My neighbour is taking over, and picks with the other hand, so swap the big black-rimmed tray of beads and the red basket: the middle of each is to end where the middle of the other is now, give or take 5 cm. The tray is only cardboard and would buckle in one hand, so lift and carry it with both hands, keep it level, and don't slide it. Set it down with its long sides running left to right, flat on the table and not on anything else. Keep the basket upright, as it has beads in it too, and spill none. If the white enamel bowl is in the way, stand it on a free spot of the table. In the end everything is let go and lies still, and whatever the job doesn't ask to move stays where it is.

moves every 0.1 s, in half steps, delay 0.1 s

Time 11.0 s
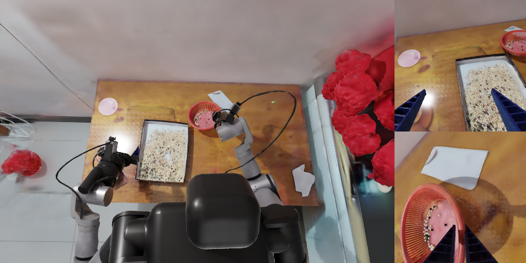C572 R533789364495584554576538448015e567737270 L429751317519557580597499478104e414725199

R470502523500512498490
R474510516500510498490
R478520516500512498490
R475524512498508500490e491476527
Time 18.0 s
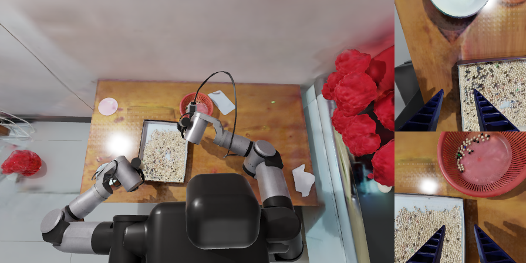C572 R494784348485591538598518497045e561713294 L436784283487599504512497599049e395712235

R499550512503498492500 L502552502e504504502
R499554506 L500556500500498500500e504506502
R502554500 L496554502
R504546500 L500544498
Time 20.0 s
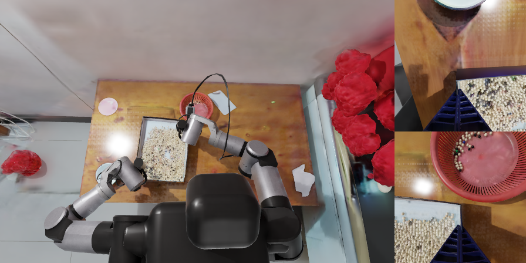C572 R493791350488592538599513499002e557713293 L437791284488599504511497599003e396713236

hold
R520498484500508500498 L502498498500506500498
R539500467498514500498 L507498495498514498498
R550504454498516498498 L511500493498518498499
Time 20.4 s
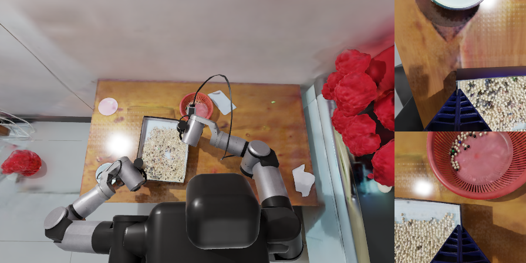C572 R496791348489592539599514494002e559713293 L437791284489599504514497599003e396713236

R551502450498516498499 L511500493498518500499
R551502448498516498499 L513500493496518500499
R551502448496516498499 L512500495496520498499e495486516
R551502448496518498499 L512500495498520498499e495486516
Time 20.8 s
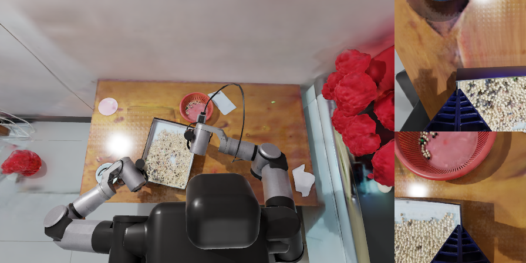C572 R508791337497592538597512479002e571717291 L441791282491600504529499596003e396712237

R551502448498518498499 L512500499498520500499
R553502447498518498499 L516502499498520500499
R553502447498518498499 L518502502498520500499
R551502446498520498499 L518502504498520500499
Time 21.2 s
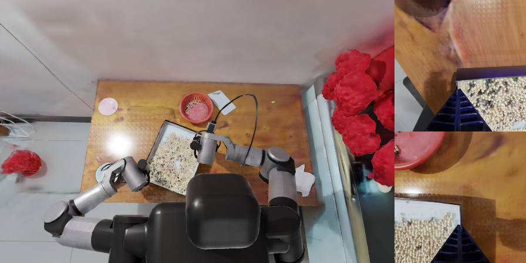C572 R519791327503593537593511465002e579720288 L444791283492600504543500590003e396712241

R551502448498520498499 L520502506498520500499
R553502449498520498499 L523502510498520500499
R555502449500520500499 L525500514500522500499
R555502449500522500499e541496486 L526500518500522500499e511500537
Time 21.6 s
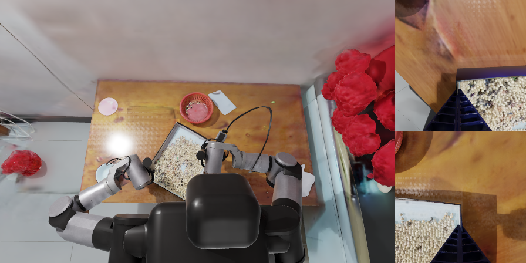C572 R529791317509593536587510451002e587722283 L449791285494600505556500583003e398714245

R553502449498522498499e539490489 L526500520500522500499e512500541
R552500455500520498499 L530500527500524500499
R552502455500522498499 L532502527500524502499
R551502452498522498499 L534502529500522502499
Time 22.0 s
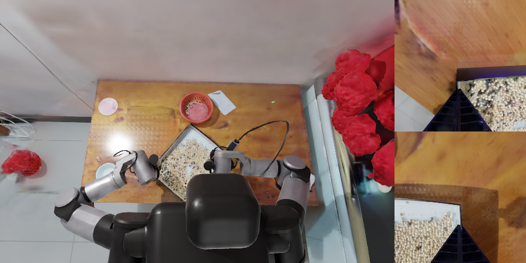C572 R538791309514593534578510439002e594722280 L454791289494600506568500573003e401715252

R550502456498522500499e535484491 L535500533500524500499
R548502460498522500499e534478497 L537500539500524500499e527496553
R545500466500522498499 L538500542500522500499e529494555
R543500466500522498499 L538500544502522502499
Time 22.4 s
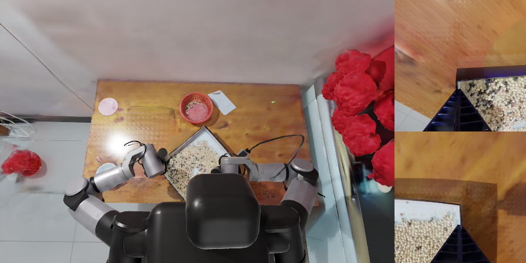C572 R548791301520593531567510426002e601720277 L462791296496600506580500561003e407717261

R543502466498522500499 L540500544500522500499
R541502470498522500499e526476498 L542500546500522500499
R539500473500522500499e524470506 L542500548500522500499
R538500479500518498499 L544500548500520502499e544488550
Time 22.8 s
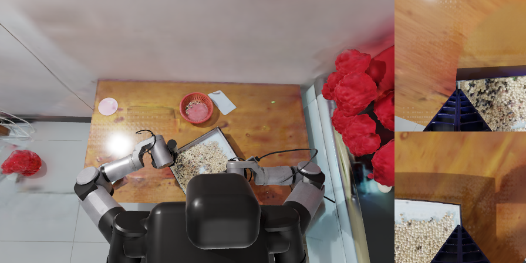C572 R557791294524593527553510416002e606718274 L471791304497600507589499546003e415717271

R534500481498520498499 L544500550502520502499e544484550
R532502481498520500499 L543500552502520500499
R532500483498520500499e518474504 L543500552500520500499
R530500485498520500499e515468511 L543500552500518500499
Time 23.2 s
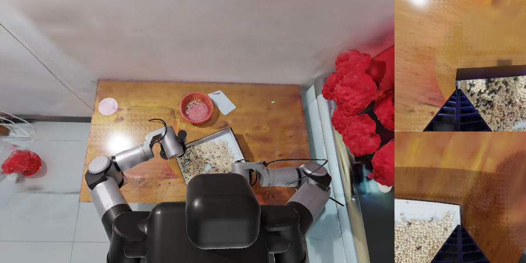C572 R564791291528593522538510408002e610715273 L482791315498600507595500530003e426715281

R529500493500518498499 L543500554502518500499
R527502492500518498499 L543500552500518502499
R525502492498518500499 L543500552500516502499
R525502494498518500499e511474507 L545500552502516500499
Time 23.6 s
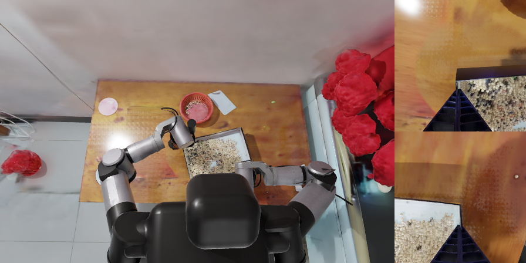C572 R569791290531593519527510404002e613711274 L490791324499600508598500518003e437714287

R522502496498518500499e509472511 L543502552502516500499
R522506500500514498499 L542506550500514500499
R518510500500514498499 L536508543500512502499
R512510497498510500499 L523506530500508502499
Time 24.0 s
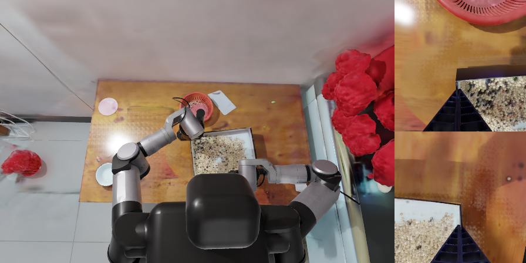C572 R574792290534593514514510401002e615707274 L500792335500600508600500505003e450711291

R510514497498508500499e501488508 L518512524500506500499
R508520497498506500499e497488510 L514518519502506500499
R510518499498504498499 L513518515
R508514499 L509514515500504500499
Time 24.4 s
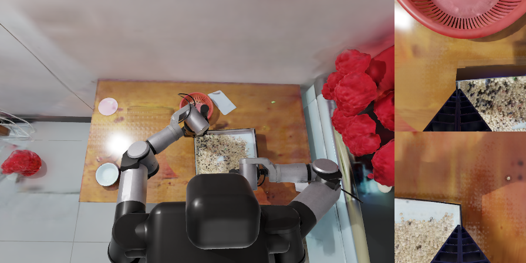C572 R575795290534593512509509401002e615706275 L504795338500600508600500500003e458711292

R504514496 L503512510
R500516496 L498512504
R501516494 L498512502
R503514492e495496508 L500512502
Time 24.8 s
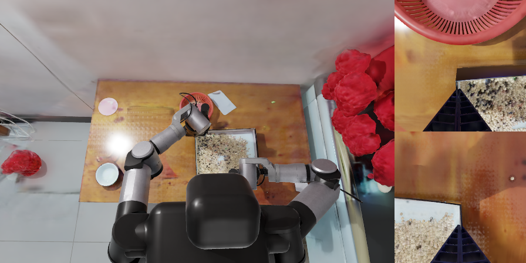C572 R575797290534593512509510401002e615707275 L504797339501600508600499499003e461711292

R503514492e495494510 L500512502
R502512496 L500512502
R504510496 L498510502
R502506496500502500533 L498506502502500502533
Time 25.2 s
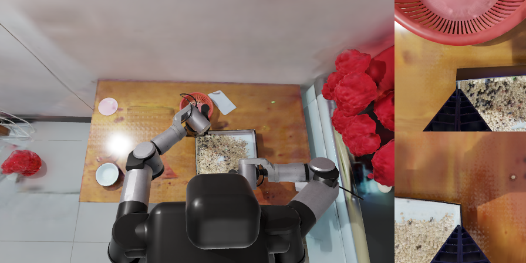C572 R575799290534593512509510401002e614706276 L505799339501600508600499499003e462711291

R502504496500502500532 L498504502502500502533e500492504
R502504496498500500523 L500502500500500500523e500492504
R502502496498500500505 L496500504502500500505
R500502496
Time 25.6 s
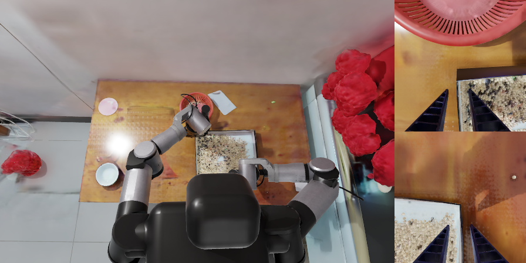C572 R576799290534593512508510401033e614706276 L504799339500600508600500499034e462711292

hold
hold
hold
hold
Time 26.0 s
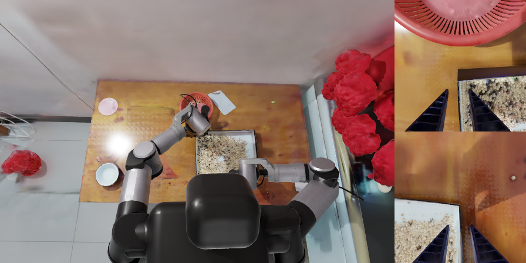C572 R576799290534593512508509401033e614706276 L504800339500600509600500499034e461711292

hold
hold
R500478500 L502476500
R500458500 L502452500
R503436516502500500511 L499424506502498498500
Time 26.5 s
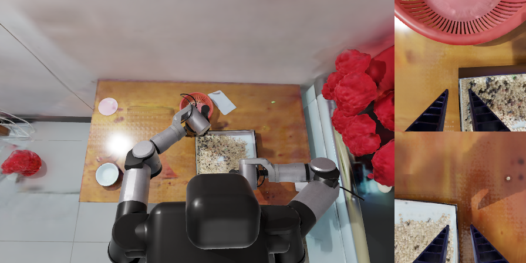C572 R576797289535593510508508401033e615705276 L504797339500600508600500500034e460709292

R506426527502500500511 L497408510502496498500
R512436543504498500527 L486432527511488493500
R516450550504498500522 L478462538519478488500
R517456552502500500533 L466488541521472488507
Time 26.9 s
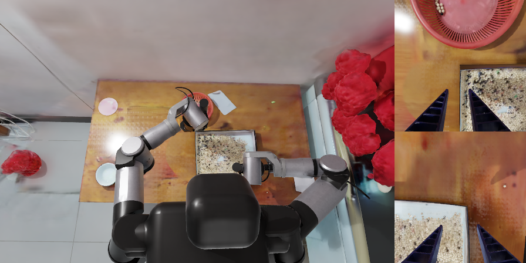C572 R578785293535593510508508401058e617697277 L502782343503599514600496508034e452705294

R519458554502500500523 L470494539519474488507
R518462550504500500528e508454505 L468500539519474488508
R516466544504500500518e506458505 L468502543521474488505
R510480527502500500509 L468504541519474488506
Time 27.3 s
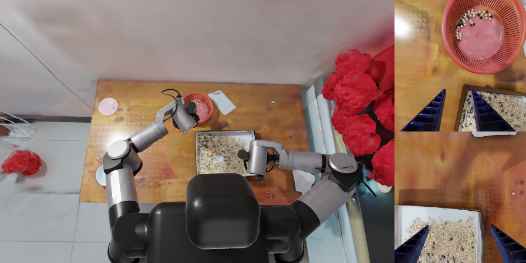C572 R582777302535593511508509401097e619689278 L495781353507595530595485526043e441706292

R503492512 L468502539519474488500
R500496504 L480502522511484493500
R500496504 L486502517509488495500
R498498504 L486500525511484493500
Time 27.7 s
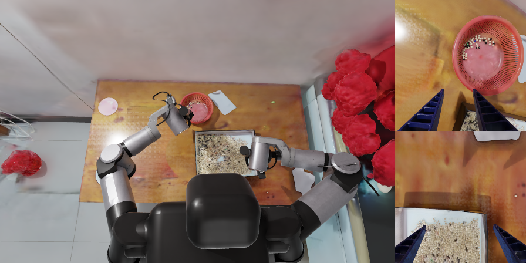C572 R583776304535593511508509401102e620687278 L490781360507591542589475538047e435709289

R498498504 L480502522511484493500e489520485
L484502517509490495500e493518487
L491502511506492497506
Re497488506 L493500511506492497506
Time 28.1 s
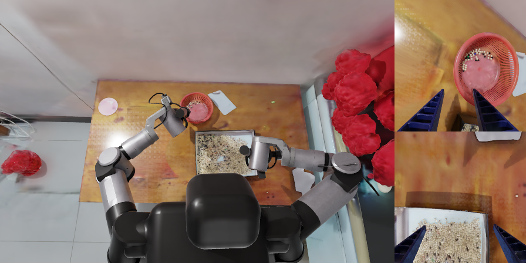C572 R583776305535593511508509401102e620686278 L486781364506587549583468545049e433712287

Re497488506 L493500509504494496500
L491502509504494496500
L491500509504494498500
L491502507504494498500
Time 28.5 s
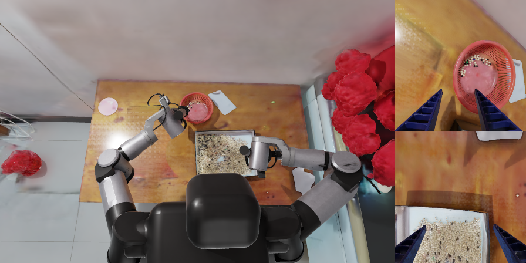C572 R582775305534593512508509401102e619685278 L485781366506585552581465547052e433713286

L493500509504494498500
L495502506
hold
hold
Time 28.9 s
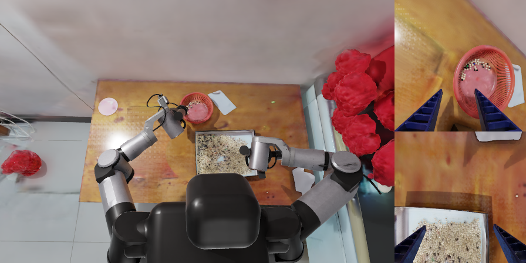C572 R583776305535593511508509401102e619685278 L484781367505584554579464549052e433714285

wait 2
L506520505
L513540507
L517560508
L517564510
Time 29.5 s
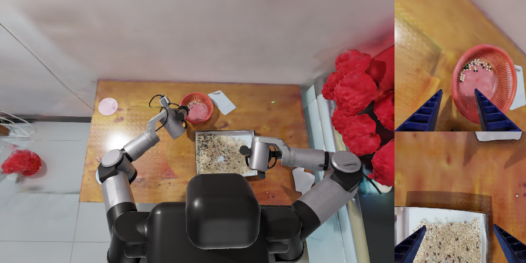C572 R583776305534593511508509401102e619685278 L486786369506584554579463549052e436715285

L508542505
L504532502
L507534507
L508526503
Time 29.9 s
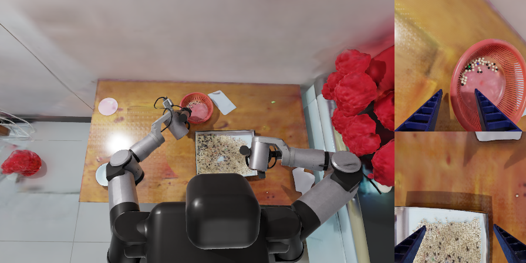C572 R583776305534593511508509401102e619685278 L489795370506584554579463549052e441718285

L500510502500500500460
L498500502500500500460
L500500500500500500461
L500500500500500500480
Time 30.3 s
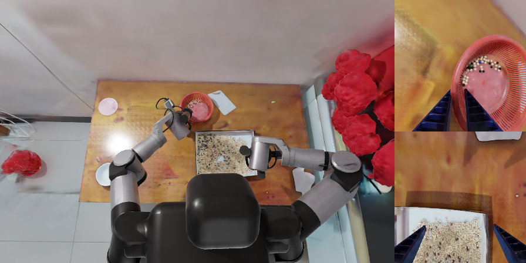C572 R583776305534593511508509401102e619685278 L490797371506584554579463549016e444719285

L498500500500500500485
L498500500500500500485
L500500500500500500485
L500482500
